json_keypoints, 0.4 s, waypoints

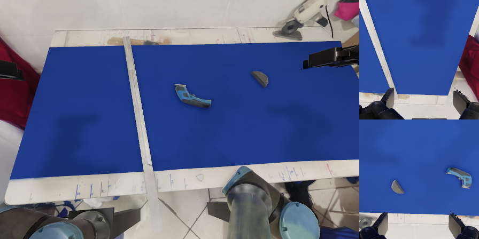R 374 -371 429, 50 0 -87, -3 100 -2, 88. L 369 388 423, 48 1 -88, -3 100 -1, 88. Camera 92 22 760, 41 -7 -91, -8 -100 4
{"right": {"points": [313.6, -370.9, 532.8, 375.3, -424.3, 429.6, 371.8, -316.8, 428.0]}, "left": {"points": [311.7, 387.0, 528.2, 367.3, 441.6, 422.3, 370.4, 334.0, 423.2]}}

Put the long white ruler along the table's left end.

{"left": {"points": [345.0, 360.6, 497.5, 400.5, 415.1, 391.6, 403.7, 307.6, 392.5]}}
